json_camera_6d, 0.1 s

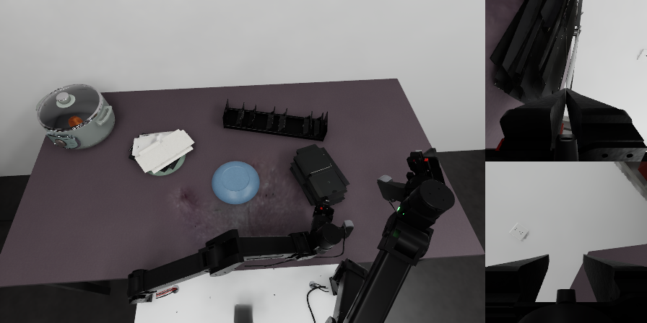R 464 -7 657, 57 -68 46, 51 73 44, 44. L 290 132 955, 34 -70 63, -4 -68 -73, 0. Camera 986, -1 -51 -86
{"right": {"position": [0.464, -0.007, 0.657], "rotation": [0.639, 0.019, -0.769, 0.513, 0.734, 0.445], "gripper": 0.044}, "left": {"position": [0.290, 0.132, 0.955], "rotation": [-0.940, -0.224, 0.256, -0.039, -0.677, -0.735], "gripper": 0.000}}

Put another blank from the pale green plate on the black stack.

{"right": {"position": [0.464, -0.007, 0.657], "rotation": [0.639, 0.018, -0.769, 0.514, 0.734, 0.444], "gripper": 0.044}, "left": {"position": [0.290, 0.131, 0.954], "rotation": [-0.940, -0.218, 0.262, -0.045, -0.683, -0.729], "gripper": 0.000}}
